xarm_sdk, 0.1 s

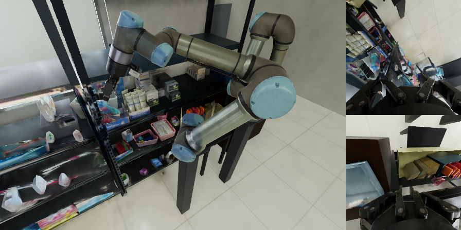R 345 -492 -24, 54 16 -83, -1 98 19, 26. L 155 621 409, 24 38 -89, -85 53 0, 88. Camera -482 711 785, 65 -42 -64, -54 -84 1
right.set_servo_cartesian([344.7, -491.6, -24.4, 167.1, 32.0, 173.7])
right.set_gripper_position(251)
left.set_servo_cartesian([155.4, 620.6, 409.1, -179.9, 26.7, -122.2])
left.set_gripper_position(850)

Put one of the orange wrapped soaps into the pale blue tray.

right.set_servo_cartesian([324.1, -428.6, -29.7, 168.4, 25.2, 174.4])
right.set_gripper_position(246)
left.set_servo_cartesian([155.3, 620.6, 409.1, -179.9, 26.7, -122.1])
